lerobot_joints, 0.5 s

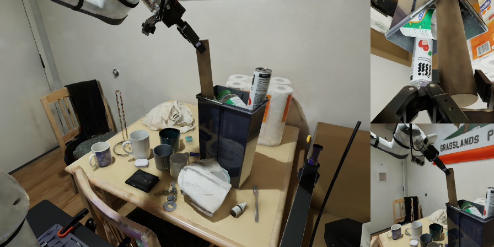R joints 2 -4 -3 -105 -40 122 64, 636 -129 521, 37 -54 -75, 78 62 -6, 47. Camera -48 -471 664, 75 44 -49, 50 -86 0
{"j1.pos": 1.9, "j2.pos": -3.7, "j3.pos": -2.9, "j4.pos": -105.0, "j5.pos": -39.5, "j6.pos": 121.7, "j7.pos": 63.6, "grip.pos": 54}

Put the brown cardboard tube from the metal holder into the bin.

{"j1.pos": 2.2, "j2.pos": -3.7, "j3.pos": -3.3, "j4.pos": -105.1, "j5.pos": -39.5, "j6.pos": 121.9, "j7.pos": 63.6, "grip.pos": 100}
